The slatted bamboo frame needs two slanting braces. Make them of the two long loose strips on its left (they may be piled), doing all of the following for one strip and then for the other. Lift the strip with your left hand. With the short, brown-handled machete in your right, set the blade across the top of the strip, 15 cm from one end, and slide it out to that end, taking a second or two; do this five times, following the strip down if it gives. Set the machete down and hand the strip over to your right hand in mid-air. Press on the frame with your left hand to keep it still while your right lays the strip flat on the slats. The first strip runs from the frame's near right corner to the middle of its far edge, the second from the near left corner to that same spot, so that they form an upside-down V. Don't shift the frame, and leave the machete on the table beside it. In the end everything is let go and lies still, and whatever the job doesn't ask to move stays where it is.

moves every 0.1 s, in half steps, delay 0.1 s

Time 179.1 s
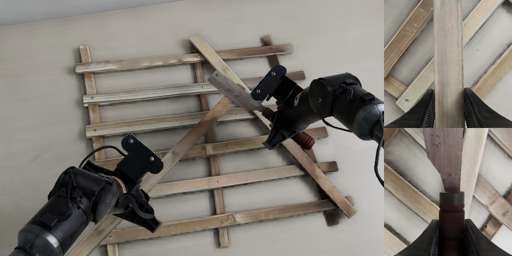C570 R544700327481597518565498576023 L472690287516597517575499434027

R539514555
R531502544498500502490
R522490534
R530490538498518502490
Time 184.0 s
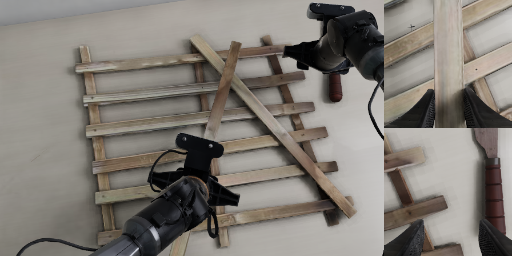C570 R563697356506596527599498485052 L501699295511593535596499472027

R368466431508516499500
R371468427506516499500
R371470423506516499500
R373482423504512499500
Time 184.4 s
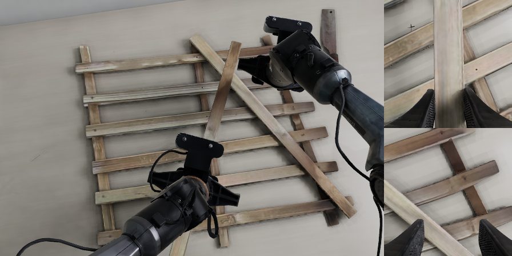C570 R540692346508595531597499478052 L501699295511593535596499472027

R374490428502510498500
R391496439502506500500
R408508446
R438512461
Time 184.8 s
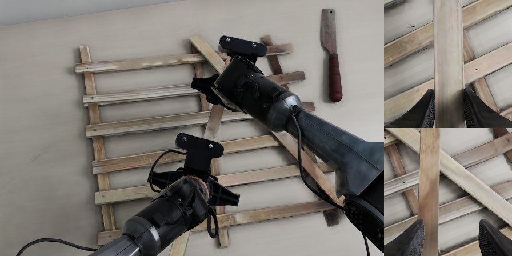C570 R519691335509594534597500474052 L501699295511593535596499472027

R460510473
R482504485
R493502491
R499500494
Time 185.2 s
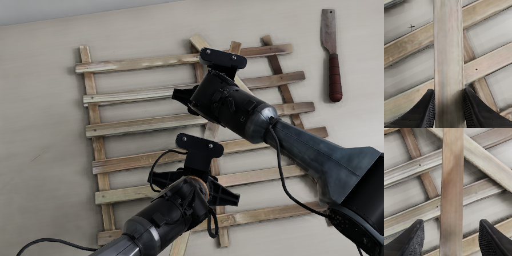C570 R512692331509594533596500473052 L501699295511593535596499472027

R501500496
R501500496
R501500496
hold
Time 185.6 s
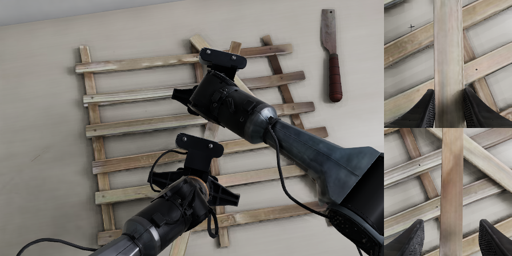C570 R512692331509594533596500473052 L501699295511593535596499472027

hold
hold
hold
hold
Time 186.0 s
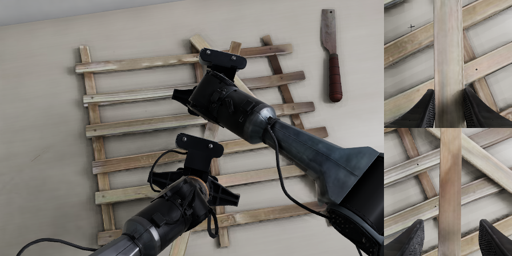C570 R512692331510594533596499473052 L501699295511593535596499472027

hold
R500510500
R498518498
R498536498
R499552494500502500500
R499548496
R498534498
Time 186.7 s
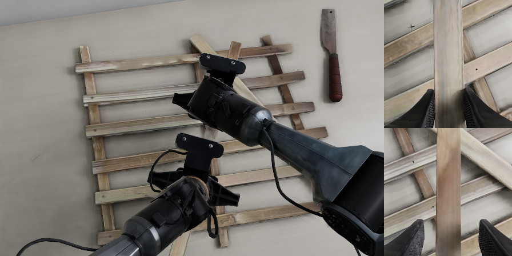C570 R513697330512594533596498472052 L501699295511593535596499472027

R498516500
R498508500
R498506498
R498506498
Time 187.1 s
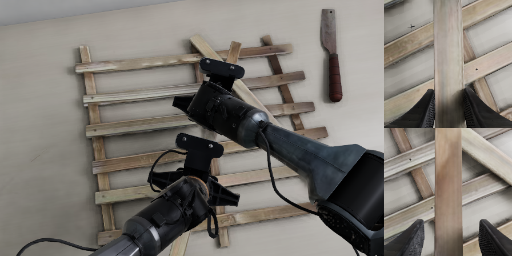C570 R512699330512594533596498471052 L501699295511593535596499472027

R498506498
R498506498
R500504498
R500502500500500500460
R500502500500500500460
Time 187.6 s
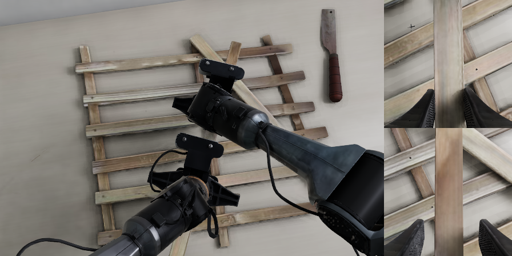C570 R512700330511594533596498471045 L501699295511593535596499472027

R500500500500500500463
R502500500498500500475
R502500500500500500475
R500500500500500500475
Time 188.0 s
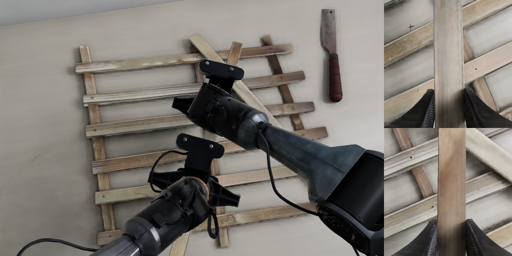C570 R512700330511594533596499472026 L501699295511593535596499472027

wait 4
L500500502500498500522
L500500502500498500522
L500500500500500500517
hold
